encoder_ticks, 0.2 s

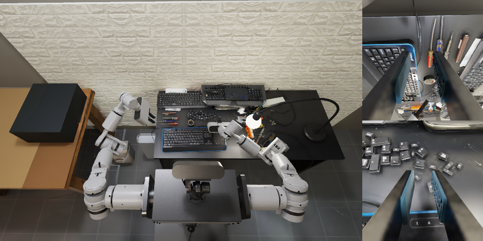R joints -48 78 37 -92 5 81 52, 569 -195 53, 69 0 -72, 0 -100 0, 19. L joints -141 -79 128 -80 -54 97 -131, 539 253 138, 7 -38 -92, 100 -1 8, 26. Camera -113 38 1283, 49 2 -87, 1 -100 -2
1497,2941,2469,998,2107,2975,2645,19,449,1150,3505,1140,1434,3152,557,26

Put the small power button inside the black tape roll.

1489,2937,2470,1022,2103,2953,2645,19,449,1150,3505,1140,1434,3152,557,25
